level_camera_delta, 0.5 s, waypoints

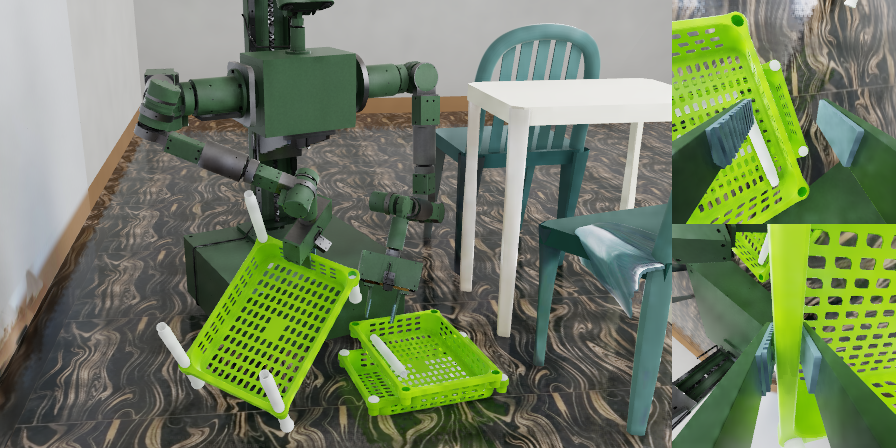R -64 711 1702, -1 86 51, -46 45 -77, 19. L 110 884 1753, -22 89 -40, -97 -22 4, 60. Camera 1111, 0 34 94, 100 0 0

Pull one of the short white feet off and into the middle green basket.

R500500500500500500481 L454425487444536520501
